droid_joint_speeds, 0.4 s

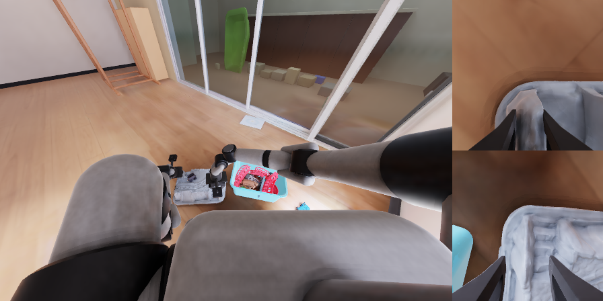R joints -39 -1 -70 -62 -53 -39 -71, 386 106 150, -15 -3 -99, -12 99 -1, 35. L joints 0 12 19 -76 -5 41 -31, 543 362 72, 57 -12 -81, 1 -99 15, 20. Torso joints 40. Base. Camera 62 58 772, 70 0 -72, 0 -100 -1

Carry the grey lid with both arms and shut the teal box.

[0.14, -0.19, 0.06, 0.34, -0.26, -0.10, 0.15, 0.60, 0.05, 0.13, -0.10, -0.07, -0.02, -0.04, -0.19, 1.00, 0.000, 0.000, 0.000, 0.000]
